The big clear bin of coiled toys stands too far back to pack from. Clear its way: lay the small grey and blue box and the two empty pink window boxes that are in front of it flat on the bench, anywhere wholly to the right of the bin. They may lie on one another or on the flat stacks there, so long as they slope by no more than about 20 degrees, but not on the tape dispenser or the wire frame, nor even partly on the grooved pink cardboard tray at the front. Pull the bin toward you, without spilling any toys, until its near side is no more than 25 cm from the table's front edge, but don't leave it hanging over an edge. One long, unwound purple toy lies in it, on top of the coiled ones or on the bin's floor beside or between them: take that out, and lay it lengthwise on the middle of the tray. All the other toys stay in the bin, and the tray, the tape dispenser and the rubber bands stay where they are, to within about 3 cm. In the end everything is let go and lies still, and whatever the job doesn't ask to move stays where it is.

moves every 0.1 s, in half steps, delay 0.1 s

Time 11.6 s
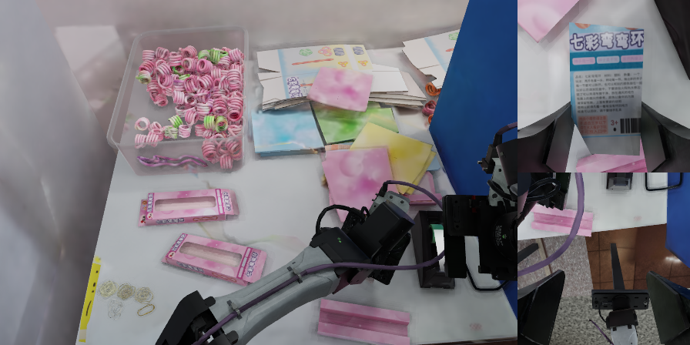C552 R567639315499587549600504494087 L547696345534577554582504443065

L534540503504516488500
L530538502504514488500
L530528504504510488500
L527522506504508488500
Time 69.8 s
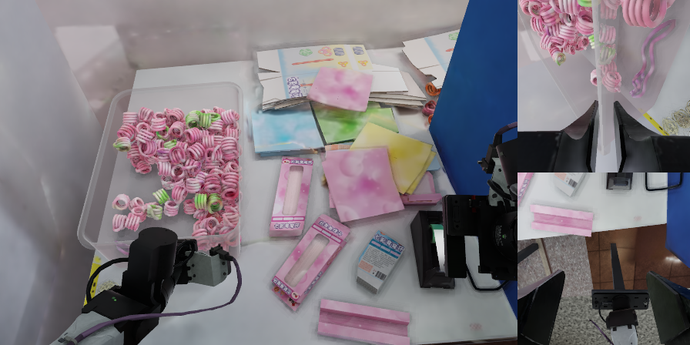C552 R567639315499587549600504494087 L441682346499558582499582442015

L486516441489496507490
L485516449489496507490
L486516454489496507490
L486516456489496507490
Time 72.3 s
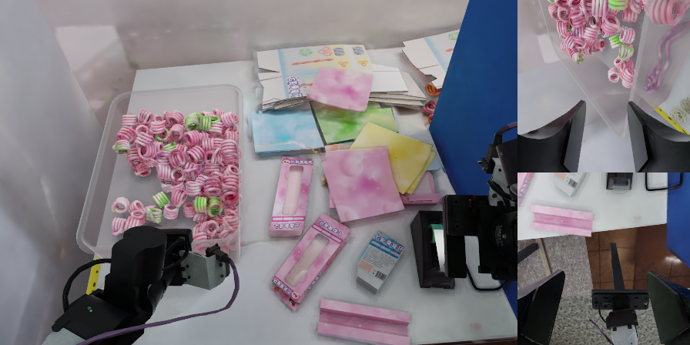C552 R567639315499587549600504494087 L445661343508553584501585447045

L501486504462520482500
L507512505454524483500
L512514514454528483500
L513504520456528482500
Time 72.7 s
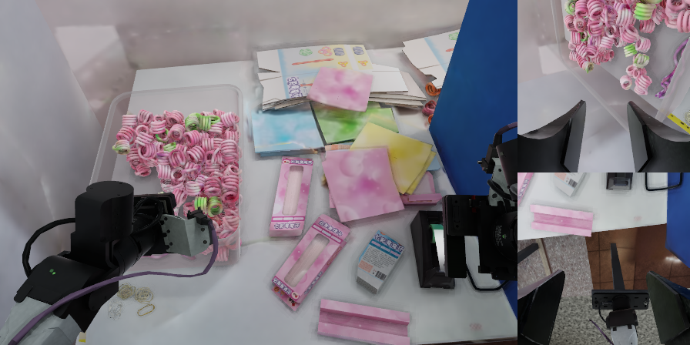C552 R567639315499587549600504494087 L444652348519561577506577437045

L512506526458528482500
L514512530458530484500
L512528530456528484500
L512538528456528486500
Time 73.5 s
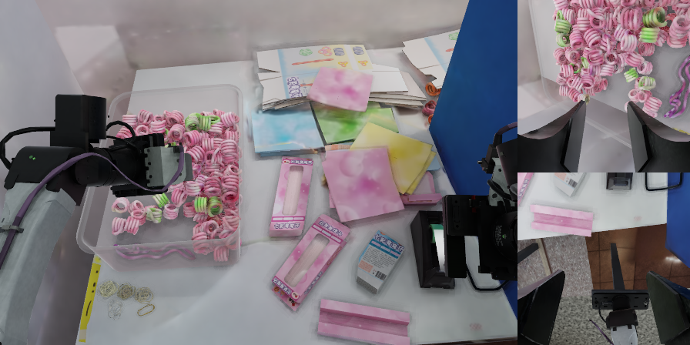C552 R567639315499587549600504494087 L443648367541573554502559419045

L509568477452522483500
L509598467444520484500
L508612459443516486500
L508614457447512490500
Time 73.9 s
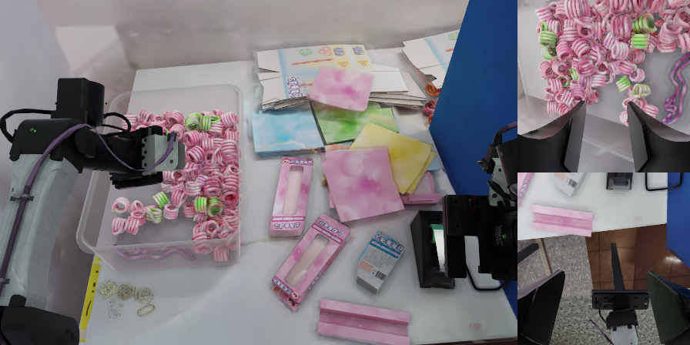C552 R567639315499587549600504494087 L442655369549578539498545411045

L507610452454508494500
L507606452458506494500
L506596454462504495500
L507586467467502493500
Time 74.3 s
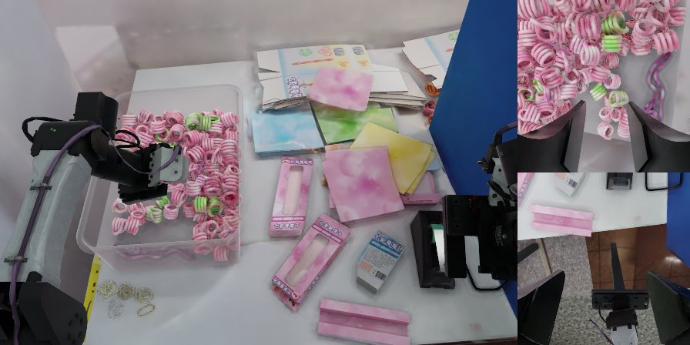C552 R567639315499587549600504494087 L442667366549583526496532405045

L505580477471502494500
L505584482471502494500
L505586480469502494500
L505578478471502494500
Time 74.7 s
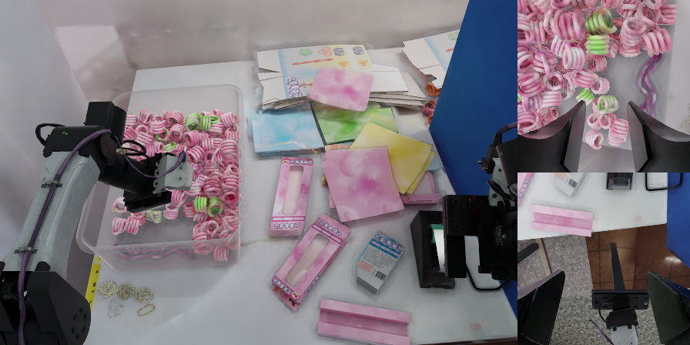C552 R567639315499587549600504494087 L442674366549585520496525403045

L505566478473502494500
L505554477477500495500
L505548477479500493500
L505544477479500493500
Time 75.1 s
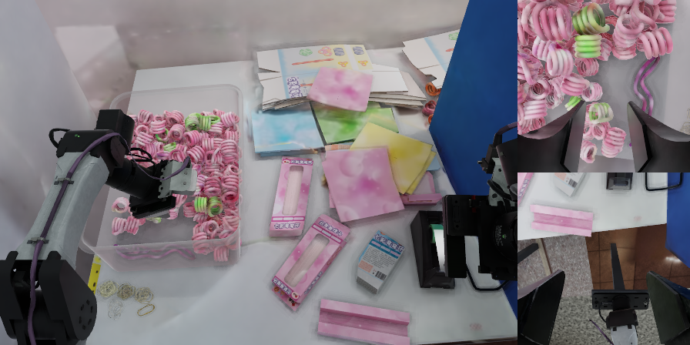C552 R567639315499587549600504494087 L442679366549586516495521402045

L506540475479500493500
L506546475477500493500
L506546473477500493500
L506546473477500493500
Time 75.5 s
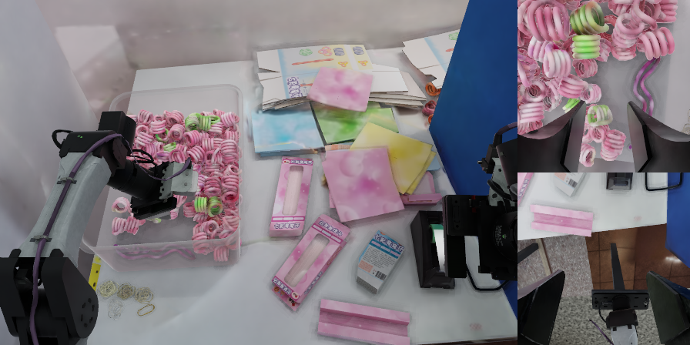C552 R567639315499587549600504494087 L442681367549586515495519402045

L506540473479500493500
L506534473479500493500
L506532473481500493500
L506530473481500493500
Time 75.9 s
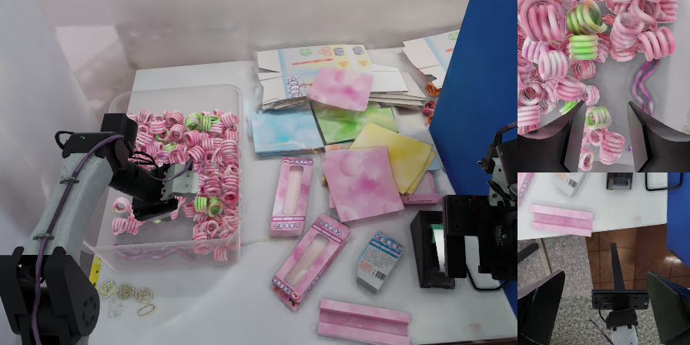C552 R567639315499587549600504494087 L442683367549586513495518402045

L506528475483500494500
L506528473481500493500
L503526476483500494500
L501520478486500496500
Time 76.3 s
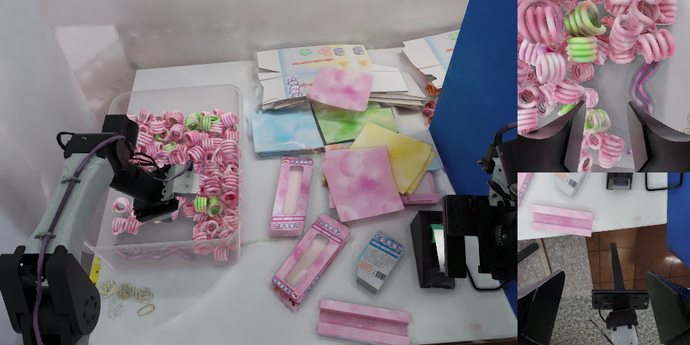C552 R567639315499587549600504494087 L443685366551585511496516401045

L501510478488500498500
L501502482492500499500
L502500486
L501500492
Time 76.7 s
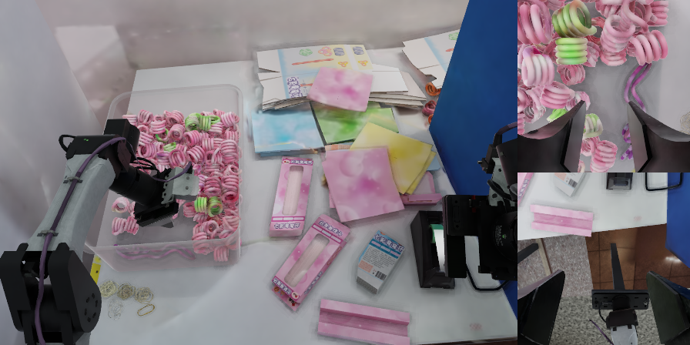C552 R567639315499587549600504494087 L443686364552585508496511401045

L501500496
hold
hold
hold
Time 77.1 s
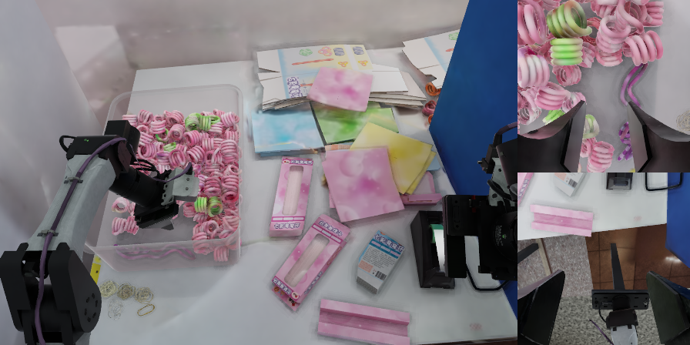C552 R567639315499587549600504494087 L443686364552585507496510401045

L497506495
L493514489
L490522484500498500500
L488514496508498501500
L488504510514498500500
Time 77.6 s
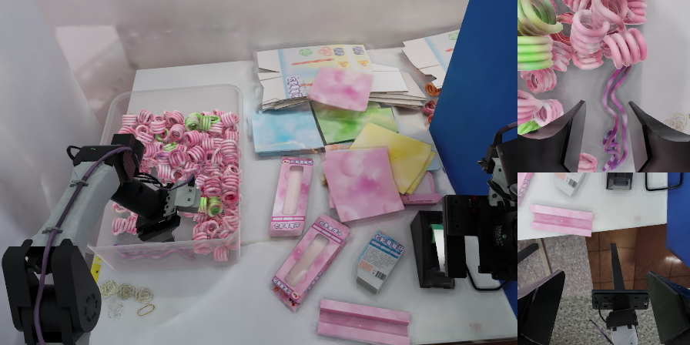C552 R567639315499587549600504494087 L442695357552586497497499400045

L491498519516498500500
L493496523516500500500
L495500523512500500500
L497504522510500501500
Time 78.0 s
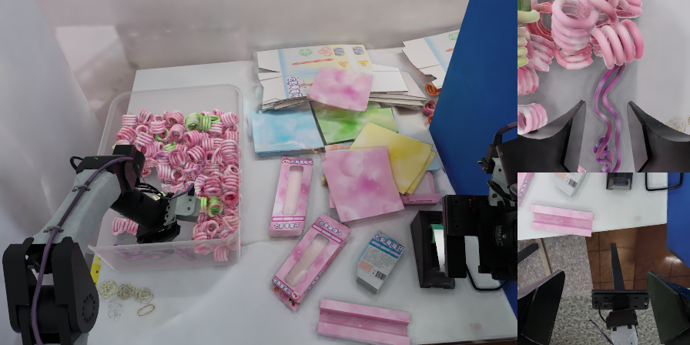C552 R567639315499587549600504494087 L441699356552586497497498400045

L497512520506500501500
L497520518
L498528516502500500500
L498528514
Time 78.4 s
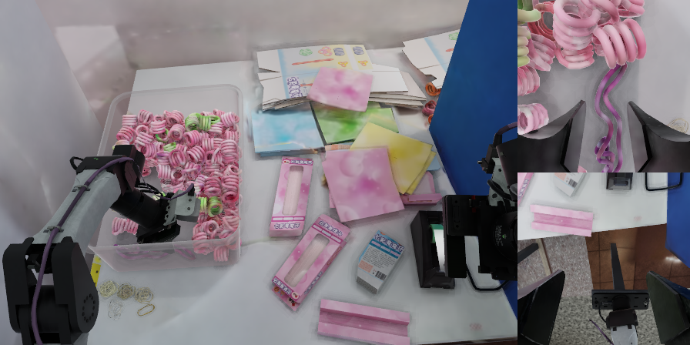C552 R567639315499587549600504494087 L441699357552586497497498400045

L496530514500500500500
L496528514
L496524514502500500500
L496524514
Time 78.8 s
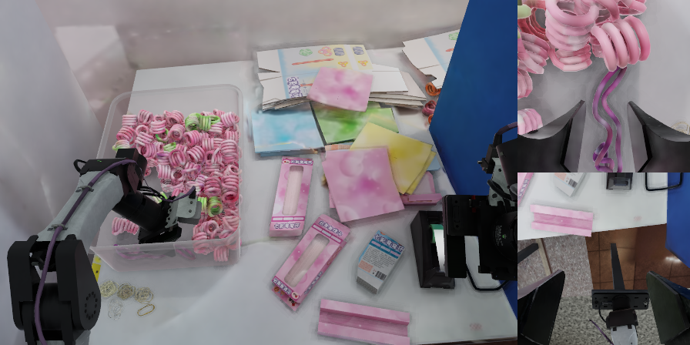C552 R567639315499587549600504494087 L441702356552585495497496400045

L498524512502500500500
L498524512
L498524512500500500500
L498522512
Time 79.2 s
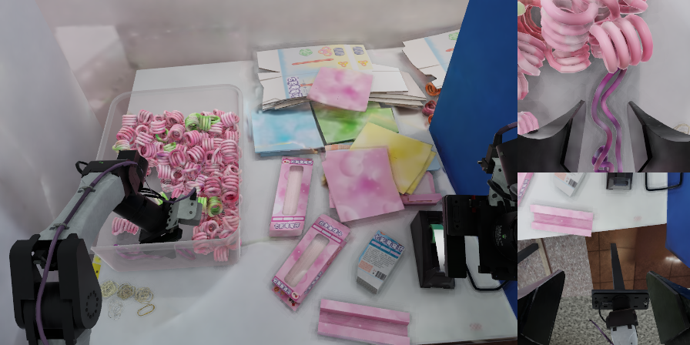C552 R567639315499587549600504494087 L441704356552585494497495400045

L498520514
L498512514504500501492
L498508516506500501492
L498506516506500501484
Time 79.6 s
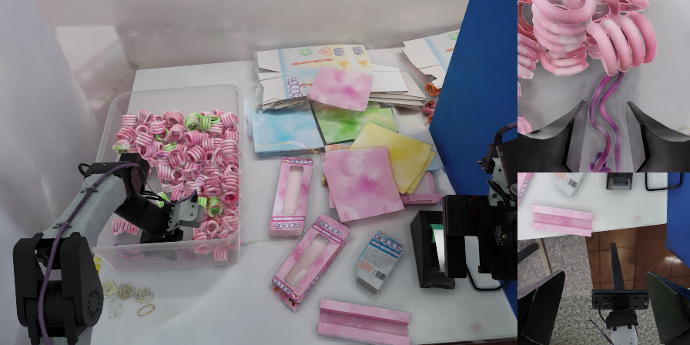C552 R567639315499587549600504494087 L441705355552585492497493400038

L498506516506500501484
L498506516506500501484
L498508514506500503484
L496510514505502505484
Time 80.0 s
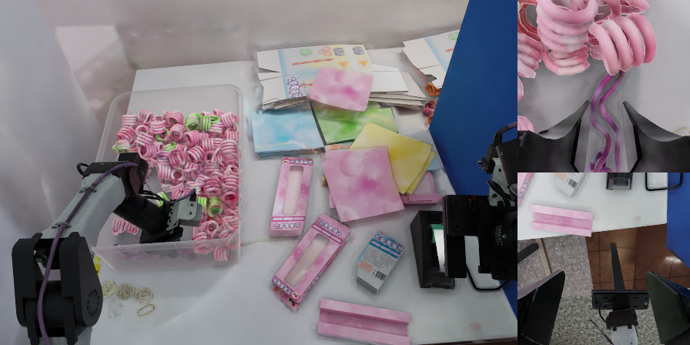C552 R567639315499587549600504494087 L441704355554584492498492400025

L494512513505502505484
L494514515505502507487
L494514517507502507489
L491516519507502507493
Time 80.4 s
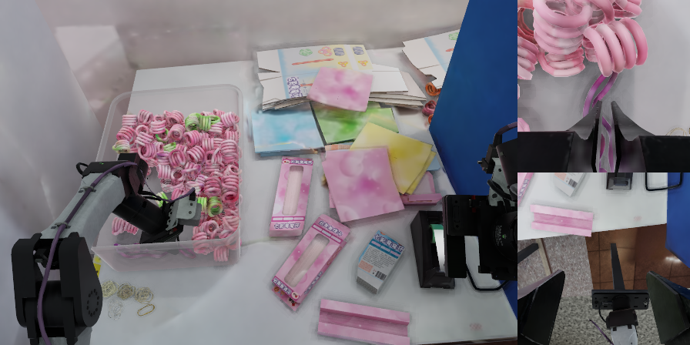C552 R567639315499587549600504494087 L442704354554583491498491400008

L491516521509502509495
L489518523509502509500
L489518523509502509500
L489516519507502509500
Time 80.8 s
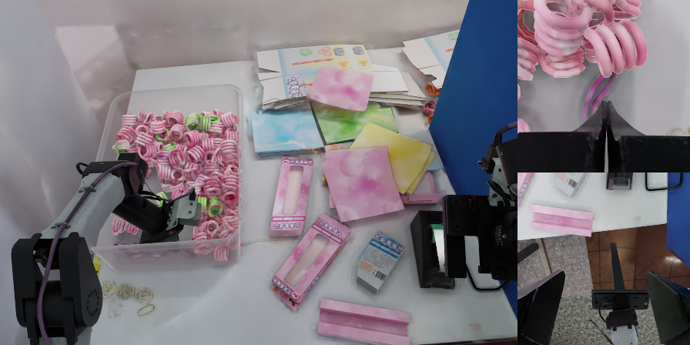C552 R567639315499587549600504494087 L442704355555583492498491400000

L490516517507502509500
L490516513505502509500
L491514509503502508500
L492514503501502508500
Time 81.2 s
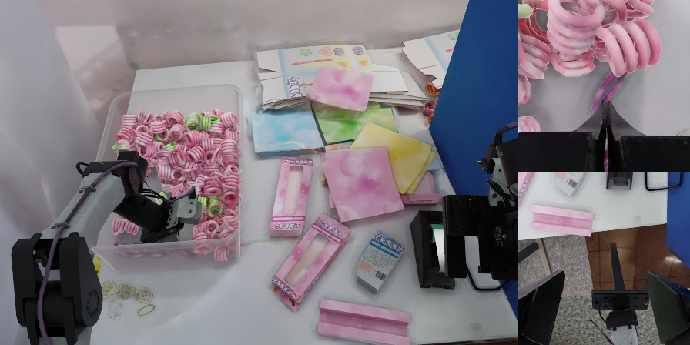C552 R567639315499587549600504494087 L442704357554584495498495400000

L490514501499502508500
L492512501499500506500
L492512501
L492512499
L492512499
L492512499
L492512497
L492512497
L496494499502500502500
L502476502506500501500
L497458506510500501540
L491442509516500502540
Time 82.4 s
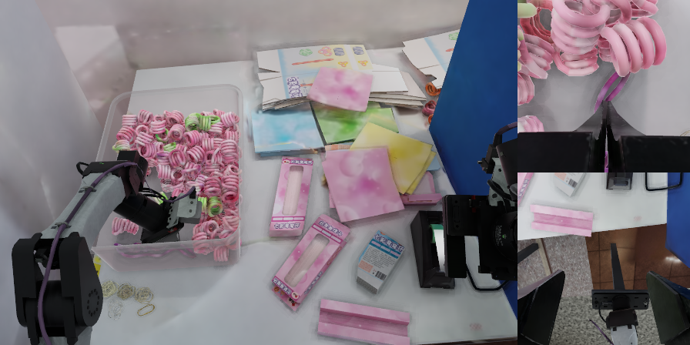C552 R567639315499587549600504494087 L442705358554584496498497400009

L471440504512498512540
L456440496508498517521
L444442496507496521517
L436442493507496521507
